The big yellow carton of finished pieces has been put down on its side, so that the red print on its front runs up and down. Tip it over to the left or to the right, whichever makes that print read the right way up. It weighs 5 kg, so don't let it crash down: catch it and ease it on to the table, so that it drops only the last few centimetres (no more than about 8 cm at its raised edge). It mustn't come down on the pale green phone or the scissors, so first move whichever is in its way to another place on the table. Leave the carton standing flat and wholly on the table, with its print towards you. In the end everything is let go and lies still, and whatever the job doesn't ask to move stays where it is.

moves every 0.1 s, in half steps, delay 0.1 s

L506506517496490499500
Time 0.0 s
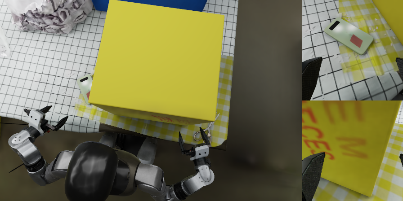C580 R542688251477524594597501524083e518693184 L404690270544557570587493451082e397688208

L510512532491480497500
L522524549486468497500
L524534555480460497500
L531542554477458494500e473474538
L546538545479462490500
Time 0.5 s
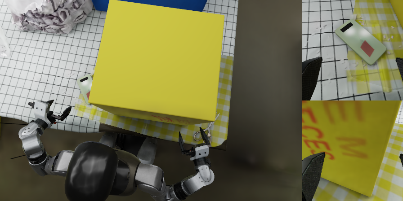C580 R542688251477524594597501524083e518693184 L405696280527562574596491473082e395688216

L548534548484456487500
L551532548487454487500e483476523
L544540538486454489500e489486520
L537544531490458493500
L537542525496464496500
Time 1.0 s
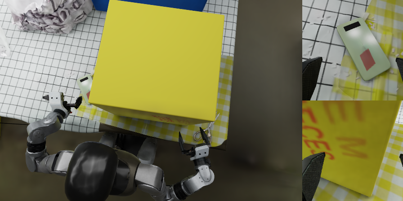C580 R542688251477524594597501524083e518693184 L413703289505568573599487505082e394686221

L534542520497466500500
L527544515500466508500
L526544511501468510500
L525542505503472514500
L524540501504472516500
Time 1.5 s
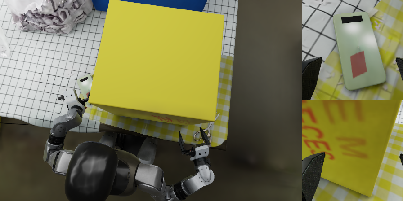C580 R542688251477524594597501524083e518693184 L421714292487569571595489529082e403696225

L523540497504474518500
L521538493506478520500
L517526494507484518500
L516516496506488514500
L510506499506494508500
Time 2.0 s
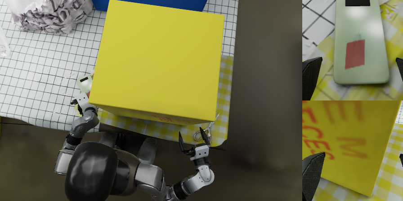C580 R542688251477524594597501524083e518693184 L425723290467566568590499544082e413703224

L507498501
L506492503
L506494503
L506494503
L506492503
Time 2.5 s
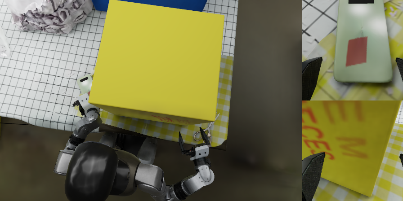C580 R542688251477524594597501524083e518693184 L425723290465565568589501546082e415703224

L506494503
L504494501
L503496503
L501498501
L501498501
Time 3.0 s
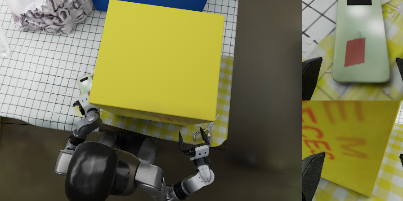C580 R542688251477524594597501524083e518693184 L425723290465564568589500545082e415703224

hold
L501508510
L500516520
L494526523
L489530520
L489528517
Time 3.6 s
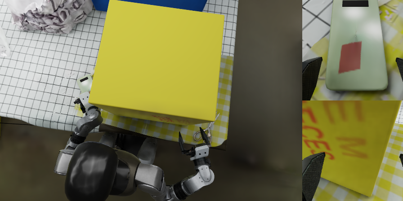C580 R542688251477524594597501524083e518693184 L425726293466564569589500545082e415703225

L490524513
L492520509
L493518507
L494516506
L496514504
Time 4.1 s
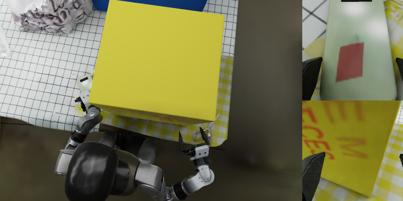C580 R542688251477524594597501524083e518693184 L424729295465563569589500545082e415704226

L499512499
L500512497
L501512496
L500512494
L500512494
L500512494494502500500
L500512494
L500512494
L500512494
L500512494
L500510494
L500512494
L500512494
L500510494494502500479
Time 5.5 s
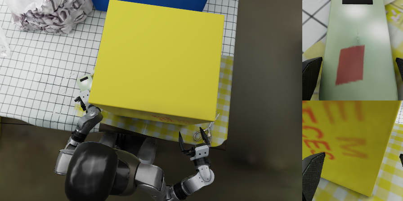C580 R542688251477524594597501524083e518693184 L424729296465562570589499546082e415703226

L500510494494502500479
L504510496496504499486
L503512494
L503512494
L503512494
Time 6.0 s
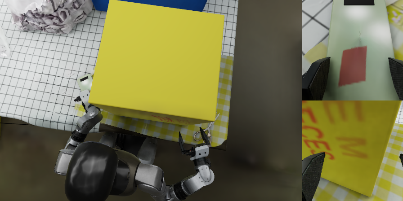C580 R542688251477524594597501524083e518693184 L423729296464562570589500545062e415703227

L504512493
L503502494
L501490493
L494472497
L483454503
L469444514
L469448517
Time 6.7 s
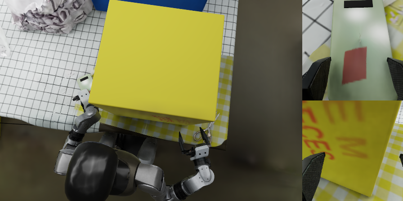C580 R542688251477524594597501524083e518693184 L422724296467565569590501543062e414703228

L477466511
L487480507e503500506
L493488504
L493488504
L492486506504496501500
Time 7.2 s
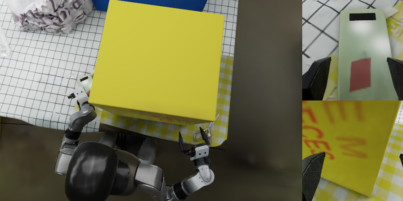C580 R542688251477524594597501524083e518693184 L420722297467566568590501543062e413702229

L492488506504496501500
L493492504
L496496501
L497496503
hold
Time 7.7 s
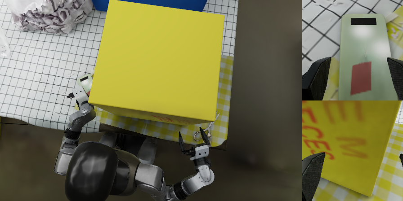C580 R542688251477524594597501524083e518693184 L419720298466564569590500544062e413702230

hold
hold
hold
L503508497501500496520
L507516496504500490520
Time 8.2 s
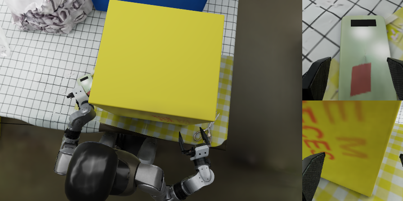C580 R542688251477524594597501524083e518693184 L419720298466564569590500544069e413702229

L514530494507500484512
L520538494508500483500
L518540493506500486500
L516536496506502489500
L511528497504502493500
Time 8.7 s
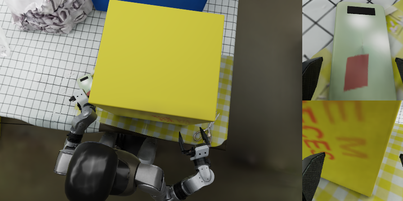C580 R542688251477524594597501524083e518693184 L422727297472564572589488545081e414703225

L510522496
L513514499
L514512500
L514508500
L511506500497502500500
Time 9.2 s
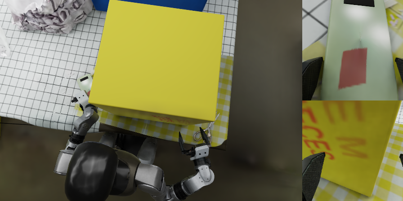C580 R542688251477524594597501524083e518693184 L423730297473563573588486545081e416704224

L510512499494502509500
L508518497490502516500
L507520496489504517500
L506518494490504516500
L506514494494504509500
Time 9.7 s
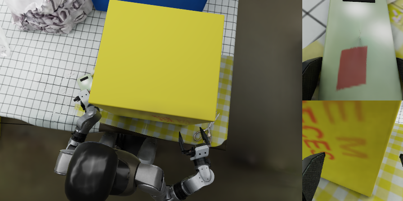C580 R542688251477524594597501524083e518693184 L423732297468564570589496545081e417704225

L506510497496502504500
L506508497
L507508496
L507508496
L507508496
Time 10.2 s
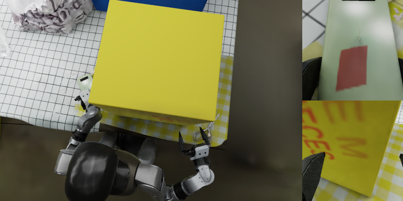C580 R542688251477524594597501524083e518693184 L423732297466563570589498545081e417704226

L507506496
L506506494
L504506496
L503506497
L501504496
L501504496
L500504497
L500504497
L500504497
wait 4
L501502499500500500480
L500502497500500500480
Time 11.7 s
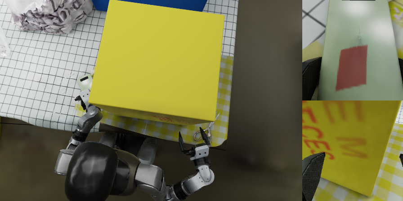C580 R542688251477524594597501524083e518693184 L423732297465563569589499546079e417704226

L501502499500502500484
L501502499500502500484
L503500500499502499484
L503492500
L501484499
L493466504
L483448511
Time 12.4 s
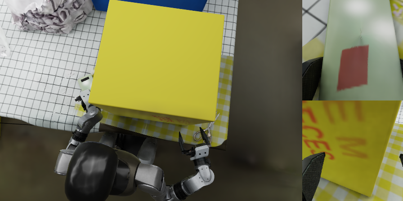C580 R542688251477524594597501524083e518693184 L424732296468566568590499543079e416704226

L470440521506498500490
L465434530511496500490
L473448527513496499490
L485460521513496499490
L493468518513496499490
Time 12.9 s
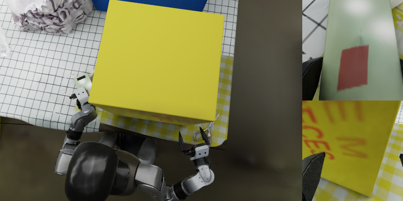C580 R542688251477524594597501524083e518693184 L420726297468568566591501542079e414703228

L490470518511496500490
L490470518511496500490
L493472518511496500490
L494476514510496501490
L496486510506498500490
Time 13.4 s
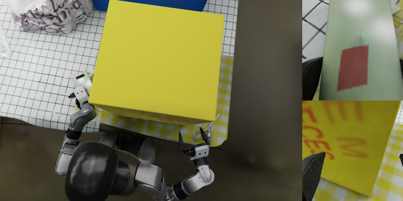C580 R542688251477524594597501524083e518693184 L420724298468566568590499543079e414702229

L496492504
L497496503
hold
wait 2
L476498499500494500490
L450496496500488500490
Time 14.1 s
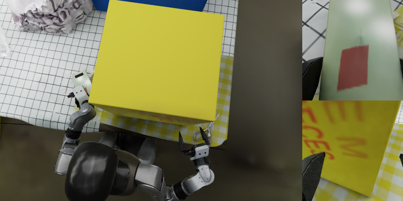C580 R542688251477524594597501524083e518693184 L419723299467564569590498544079e412702229

L409496489500478500490
L385496485499472499490
L367496481499466499490
L360496480500464497490
L357498474500464497490
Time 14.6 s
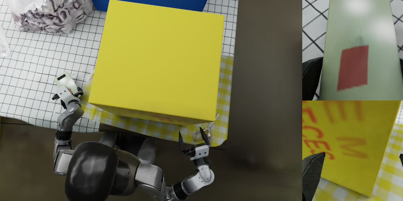C580 R542688251477524594597501524083e518693184 L396721296453564561579499561079e406699227

L354498471500462497490
L354500468500462497490e479484496
L354502466499462499490e482484502
L351504457497462500490
L348502454497462503490
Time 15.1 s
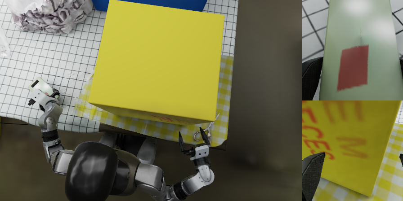C580 R542688251477524594597501524083e518693184 L367721291441565547561498579079e401694226

L353504453499462501490
L355504453501462501490
L372512453500468503490
L387518453499470501490
L418526461497478503490
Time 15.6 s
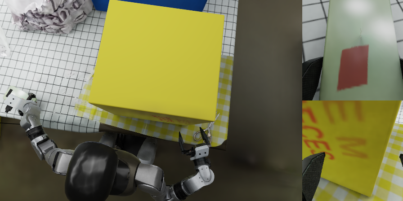C580 R542688251477524594597501524083e518693184 L341724284432565533541497591079e396688231

L438530466497484503490
L463534475496492504490
L472528480496494504490
L480520486494498506490
L483516486494498506490
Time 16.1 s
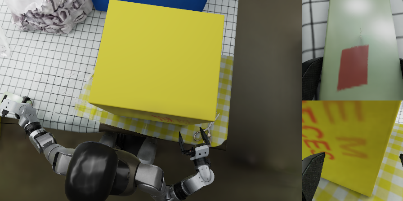C580 R542688251477524594597501524083e518693184 L334731281431566528534496594079e396686237

L484506485496498507490
L489506486496500504490
L491506486494500503514
L493506487494500503500
L494504486
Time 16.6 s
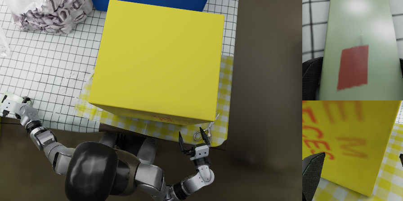C580 R542688251477524594597501524083e518693184 L333732281429564529534496594081e396685239

L496506487494500500500
L496504487494500500500
L497506486494500500500
L497492489
L499480493
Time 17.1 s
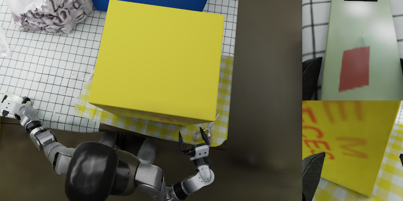C580 R542688251477524594597501524083e518693184 L332732280428564528535498594081e396685238

L501454499
L500428503
L499440507
L501468510
L501492504
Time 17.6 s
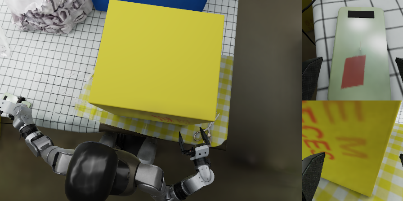C580 R542688251477524594597501524083e518693184 L332723279428564527535500594081e394684234

L499494501
L499494501
L499496501
L497496500
hold
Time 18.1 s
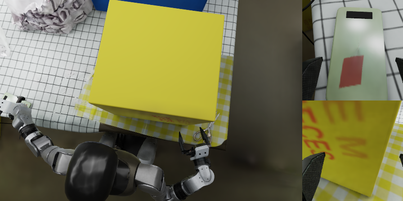C580 R542688251477524594597501524083e518693184 L332722280429564527535499594081e394684234

hold
hold
hold
R520488491504498501460 L516484524514512497460
R541474484506494503460 L530468549530522493460
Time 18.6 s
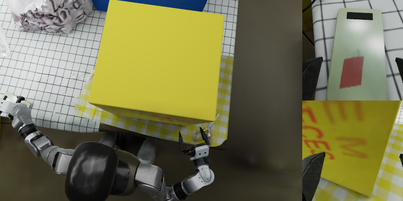C580 R543688251477524594597501524071e520692185 L332722280429564528535498594069e393684232

R572446478516494504460 L556434577548540491460
R588422480525494505479 L574414587559550491460
R598408495537498508491e574452522 L588392579562556494463
R596406511544498510500e571450534 L594376567562556497479
R584416549550498515500 L598370546557554500500
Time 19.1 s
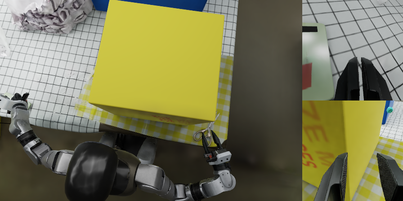C580 R561672249472507596596498528031e532686191 L346705294449548571563464569000e393686224

R575430580551496519500 L601370529552552504500
R549444604541492521500 L606372509548552508500
R529456616531490520500 L609376498544552512500
R504456622523488514500 L616384482540552514500
R489450625517486508500 L619392474535552515500e510506467
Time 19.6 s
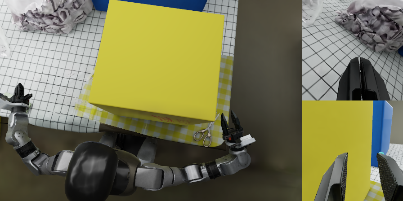C580 R570658272468471590594502534031e542679211 L367680297481518597585453525000e393686215

R475442613511486503500 L619408465528548517500e511506469
R468438603507486499500 L613422460523546520500
R469446577503490497500 L592448461516536515500
R475454557501494496500 L571464468511528511500
R486476528 L537482480507514504500
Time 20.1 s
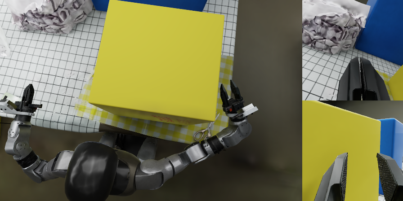C580 R565645292461463584590501543031e544671228 L389665291511501599592463490000e395686209

R493486513 L514492489504506501500
R497492503 L500498494
R496488501 L496500496
R494486500 L494502497
R494488500 L493502496
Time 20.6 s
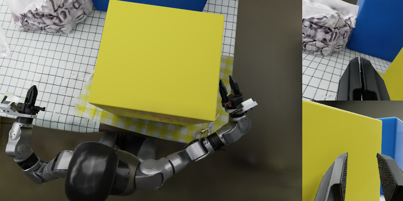C580 R564645294460464585590501543031e543670230 L391664290515500599593465486000e395686208

R494488500 L494502497
R497494500 L496502499
R500494500
R500496500
hold
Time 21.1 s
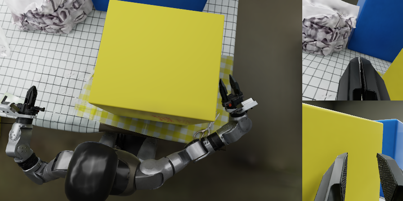C580 R564643294460464584590499543031e543670230 L391664289514500599592464487000e395686208

hold
hold
R492502500 L506500500
R482502502 L511500500
R477498503 L511500500
R479492502 L510498501
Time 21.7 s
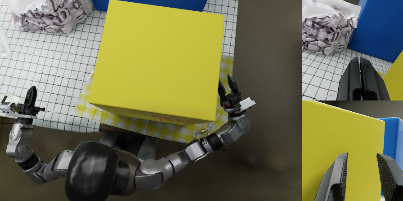C580 R561644294459465584590499543031e543672229 L391665289513500599593464488000e395686208

R486492500 L507498501
R487494499 L507500501
R489492497503498500500 L507498501
R489492497 L506498500
R487492499 L506498500
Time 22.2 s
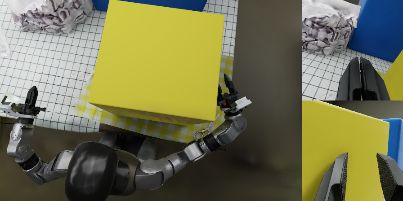C580 R559643295460465585591499542030e542674228 L392665289513500599592464488000e395686208

R483492497503494500500 L503500500
R482490496506492500500
R479490496506490500500
R476488496506490500500
R472486497506488497500
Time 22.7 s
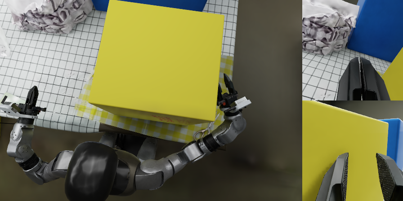C580 R559643295462465585591499541029e542675228 L392665289514500599592464487000e395686208

R467484496506488497500
R466484495507486496500
R463482495507486496500
R460480495508482497500
R456480493508482497500
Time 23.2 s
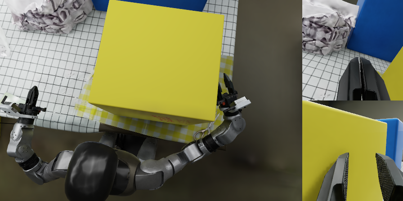C580 R559643295463465586592500539028e542675228 L392665289514500599592464487000e395686208

R453478493510480496500
R449476492511478494500
R448474490511476494500
R445472490511476494500
R445470490511476494500
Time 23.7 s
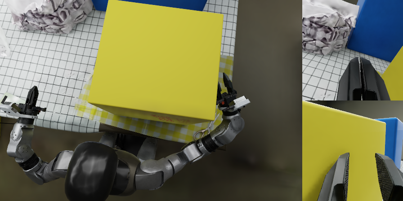C580 R558642296464466587592501539027e542676228 L392665289514500599592464487000e395686208

R445470490510478493500
R446468489510478493500
R446468489510478493500
R445466488513476493500
R443464489511476491500
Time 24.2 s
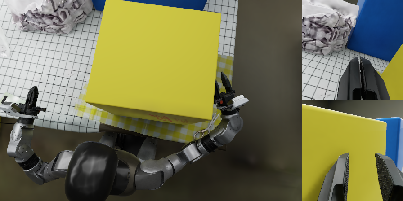C580 R556641296463467587592502539027e542676228 L392665289514500599592464487000e395686208

R442462488510476493500
R438460489510476493500
R432456489510476493500
R426452489508476491500
R422450491508474491500
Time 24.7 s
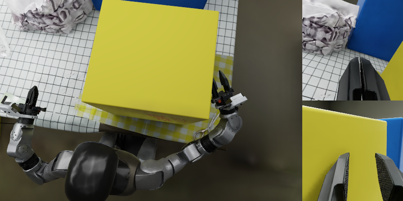C580 R553638297463468587592502540027e542675228 L392665289514500599592464487000e395686208

R417448491506474491500
R411448491504472493500
R404446492501472493500
R400448494501472493500
R392448495499472493500
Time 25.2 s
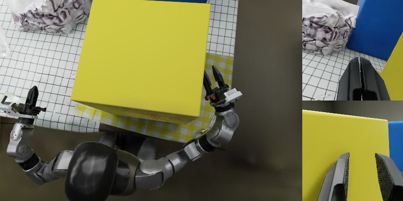C580 R543630298459472587590501543027e542672231 L392665289514500599592464487000e395686208

R388450496497472492500
R383452499493472490500
R378456501491472492500
R376462504489472492500
R374466505487474493500
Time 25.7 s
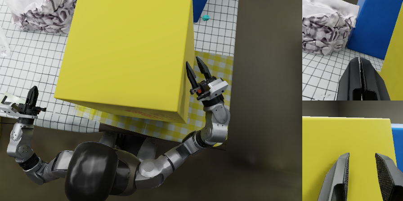C580 R527618300454477586588499547027e540663239 L392665289514500599592464487000e395686208

R374472508486474492500
R374476511486476492500
R378480512483476492500
R380484513483478492500
R384486515482482490500e455446531
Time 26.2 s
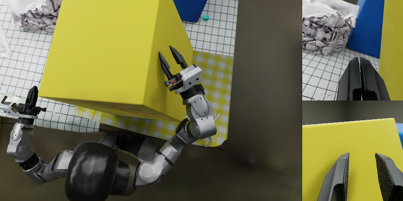C580 R506608303447484583585497553028e532652249 L392665289514500599592464487000e395686208

R387488518483484492500e453448524
R393492518483484492500 L496504501499500499500
R395492518484486493500 L492508503499500496500
R404494518484488493500 L486514503499500493500
R411496519486490494500 L483518503499500493500
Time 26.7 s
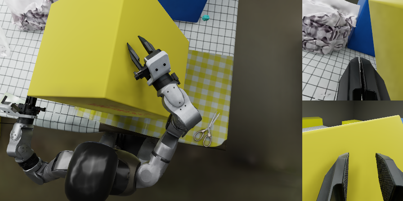C580 R486603306441493580581497559028e522641253 L391666289514500599592462487000e396687208

R422498519489494494500 L477522503499498490500
R429498520489496494500e463466500 L476526504499498490500
R436500519490496493500e469470497 L476526504499500490500
R441502517490496496500 L476526504499500490500
R446504514491496497500 L479524504499500490500
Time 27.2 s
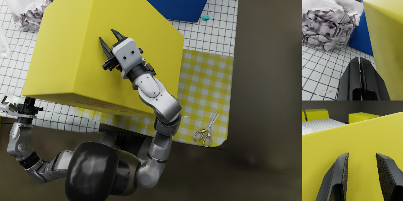C580 R471601309437500578578497563029e513634254 L386671290514501599589455488000e396688208

R451504513494498497500 L483522503500500492500
R460504512494500497500 L486518503499500493500
R470500510 L489514503
R484500507 L494506503
R492500506 L508490500506506500500
